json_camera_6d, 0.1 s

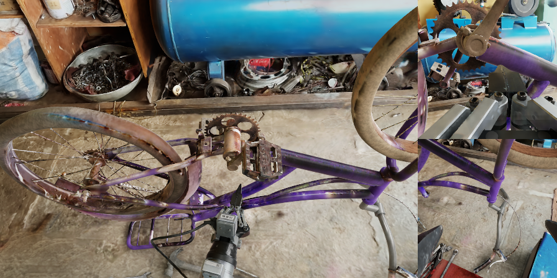R 549 197 796, -21 -20 96, 93 -33 14, 101. L 76 117 979, 26 -82 50, 96 15 -25, 0. Camera 1330, -11 -65 -75
{"right": {"position": [0.549, 0.197, 0.796], "rotation": [-0.291, -0.921, -0.260, 0.933, -0.334, 0.138], "gripper": 0.101}, "left": {"position": [0.076, 0.117, 0.979], "rotation": [-0.127, -0.545, -0.828, 0.957, 0.153, -0.248], "gripper": 0.000}}

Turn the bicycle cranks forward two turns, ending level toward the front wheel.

{"right": {"position": [0.549, 0.197, 0.796], "rotation": [-0.291, -0.921, -0.260, 0.933, -0.334, 0.138], "gripper": 0.101}, "left": {"position": [0.090, 0.093, 0.980], "rotation": [-0.136, -0.516, -0.845, 0.959, 0.146, -0.243], "gripper": 0.000}}
